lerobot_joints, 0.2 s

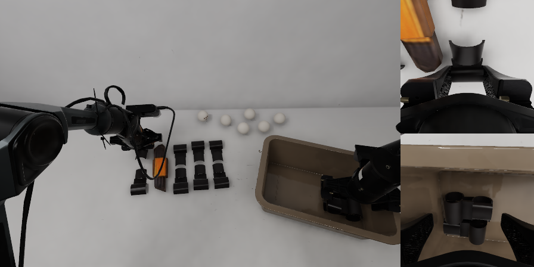R joints 4 90 -36 -17 33 33, 252 -317 69, 13 -15 -98, 29 95 -11, 98. L joints -10 123 -73 12 21 -27, 460 222 31, 41 3 -91, -7 100 0, 42. Camera 17 31 586, 66 1 -75, 0 -100 -2
{"right_j1.pos": 3.6, "right_j2.pos": 90.0, "right_j3.pos": -35.8, "right_j4.pos": -16.8, "right_j5.pos": 33.3, "right_j6.pos": 33.3, "right_grip.pos": 99, "left_j1.pos": -9.9, "left_j2.pos": 123.5, "left_j3.pos": -72.5, "left_j4.pos": 12.3, "left_j5.pos": 20.6, "left_j6.pos": -27.0, "left_grip.pos": 42}

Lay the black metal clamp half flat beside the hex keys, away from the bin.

{"right_j1.pos": 3.0, "right_j2.pos": 94.6, "right_j3.pos": -33.9, "right_j4.pos": -20.3, "right_j5.pos": 27.1, "right_j6.pos": 36.8, "right_grip.pos": 99, "left_j1.pos": -10.3, "left_j2.pos": 125.1, "left_j3.pos": -71.3, "left_j4.pos": 14.9, "left_j5.pos": 17.6, "left_j6.pos": -30.0, "left_grip.pos": 38}
